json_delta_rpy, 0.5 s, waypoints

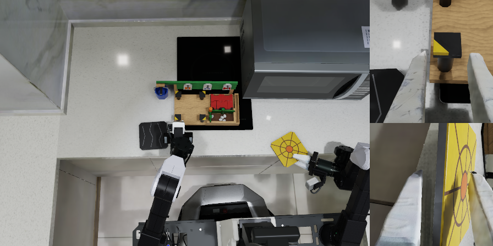R 296 -220 1, 40 86 -32, 34 19 92, 37. L 430 236 74, 91 -2 -41, -4 -100 -3, 30. Camera 59 219 1336, 28 -1 -96, -3 -100 0

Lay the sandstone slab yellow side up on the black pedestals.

{"right": {"position": {"x": -0.3, "y": 2.4, "z": 5.5}, "rotation": {"roll": 0.5, "pitch": 0.6, "yaw": 0.1}, "grip": 0.00}, "left": {"position": {"x": 0.1, "y": 0.0, "z": 0.2}, "grip": 0.29}}
